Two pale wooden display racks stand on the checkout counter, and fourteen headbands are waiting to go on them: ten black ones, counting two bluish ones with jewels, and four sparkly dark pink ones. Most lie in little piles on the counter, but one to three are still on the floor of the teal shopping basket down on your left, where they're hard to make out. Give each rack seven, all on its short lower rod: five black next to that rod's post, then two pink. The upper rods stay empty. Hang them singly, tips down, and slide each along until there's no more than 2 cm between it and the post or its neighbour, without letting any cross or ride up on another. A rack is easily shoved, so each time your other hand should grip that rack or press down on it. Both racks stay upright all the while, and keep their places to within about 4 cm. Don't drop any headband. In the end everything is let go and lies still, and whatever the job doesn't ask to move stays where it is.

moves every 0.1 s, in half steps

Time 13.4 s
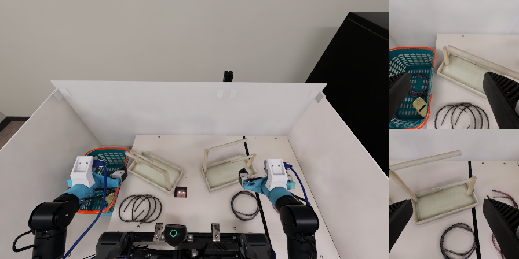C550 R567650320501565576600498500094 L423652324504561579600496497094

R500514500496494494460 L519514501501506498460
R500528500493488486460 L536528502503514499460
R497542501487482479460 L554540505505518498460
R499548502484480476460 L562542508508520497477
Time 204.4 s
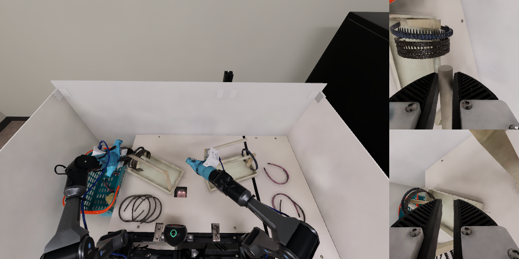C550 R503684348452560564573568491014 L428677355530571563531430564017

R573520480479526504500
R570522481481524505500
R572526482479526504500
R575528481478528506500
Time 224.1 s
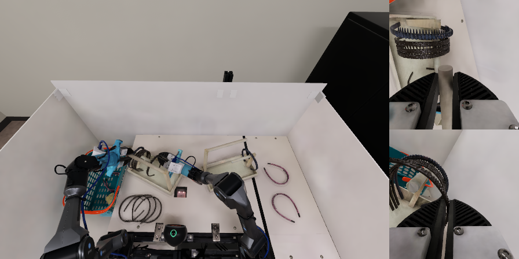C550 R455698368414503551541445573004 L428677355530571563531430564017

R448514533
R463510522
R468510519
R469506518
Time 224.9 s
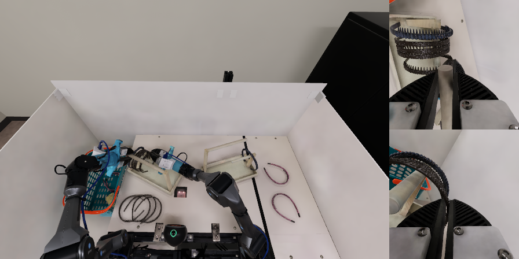C550 R445700374415504552541444572004 L428677355530571563531430564017

R484512508
R484510508
R486508507
R486508507
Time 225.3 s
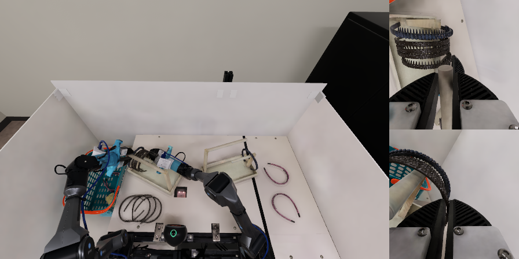C550 R442701375415504552541444572004 L428677355530571563531430564017

R486506507
R491506505
R495506502
R499504502496502500514
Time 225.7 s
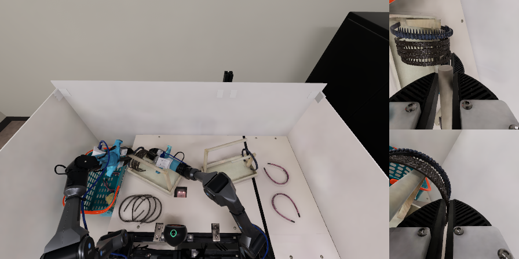C550 R441701376415505552541444572005 L428677355530571563531430564017

R499504502496502500512
R499502502496502500508
hold
hold
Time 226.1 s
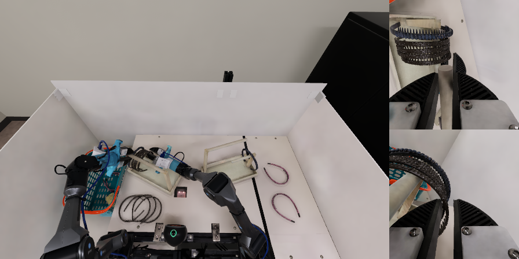C550 R441701376415505552542445573015 L428677355530571563531430564017

hold
hold
hold
hold
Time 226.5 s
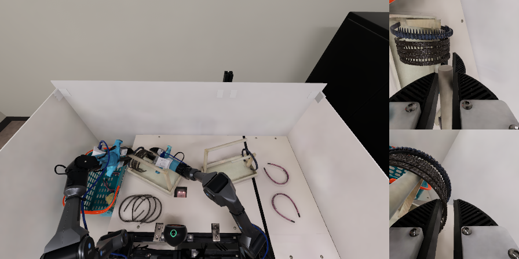C550 R441702376415506553542446573015 L428677355530571563531430564017

hold
R516500492
R534500481
R549500475
R554496473
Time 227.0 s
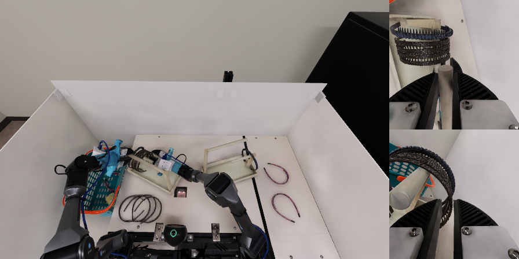C550 R445703373415507552541447574015 L428677355530571563531430564017

R564480485502504505500
R569466496501508509500
R579438502495514513500
R588418508489518515500
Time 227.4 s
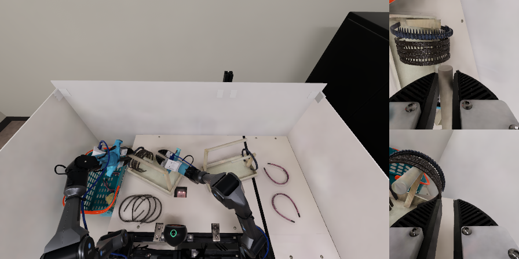C550 R456697372418505556547450573015 L428677355530571563531430564017

R591398509480522518500
R591392509473526519500
R591400505464528520500
R591410500459526520500
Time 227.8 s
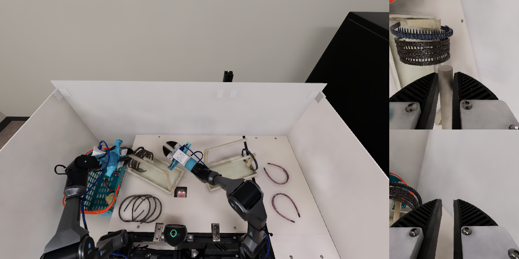C550 R470677373426504567562467571015 L428677355530571563531430564017

R592426497459526520500
R595436494459526520500
R594454493462524519500
R590468491465522518500
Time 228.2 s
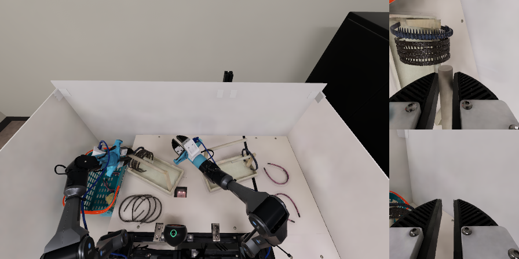C550 R484664371435510575575491566015 L428677355530571563531430564017

R575484492471518512500
R575490492473518513500
R582492490472520515500
R566498492478516511500
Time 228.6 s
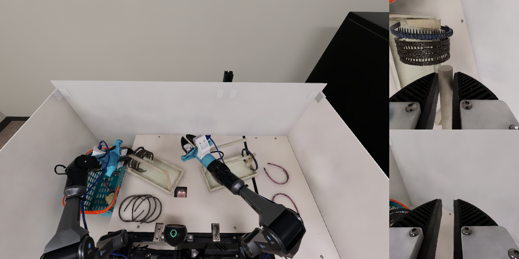C550 R496660370442516580581507558015 L428677355530571563531430564017

R570500492478516512500
R578500489475520514500
R564504492480516511500
R567506489481518510500
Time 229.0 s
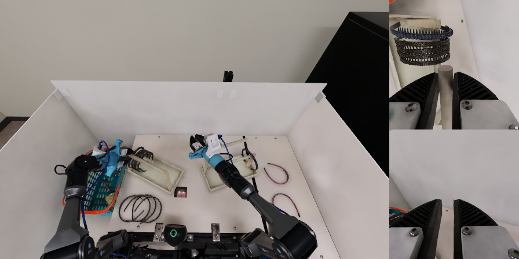C550 R506658368448520583585521548015 L428677355530571563531430564017

R576510488477520514500
R560512490481516510500
R563512489479518513500
R573514486479520515500
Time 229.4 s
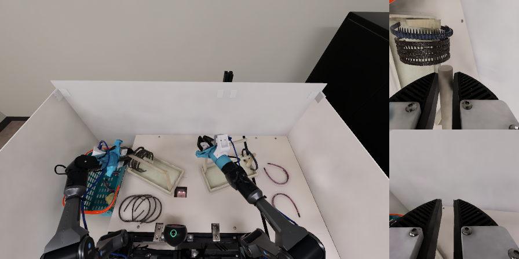C550 R516658366455525586587533536015 L428677355530571563531430564017

R585518483475526518500
R587520482473528519500
R586526481473528519500
R586528481473530519500
